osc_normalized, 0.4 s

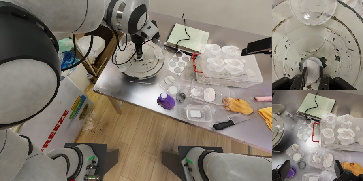R 350 -365 398, 49 1 -87, -3 -100 -4, 89. L 560 16 150, 0 -1 -100, -99 -13 0, 28. Camera 74 9 701, 42 2 -91, 3 -100 -1

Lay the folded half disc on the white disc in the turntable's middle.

[0.000, 0.000, 0.000, 0.000, 0.000, 0.000, -0.99, -0.002, -0.002, -0.010, 0.008, 0.003, 0.002, 1.00]
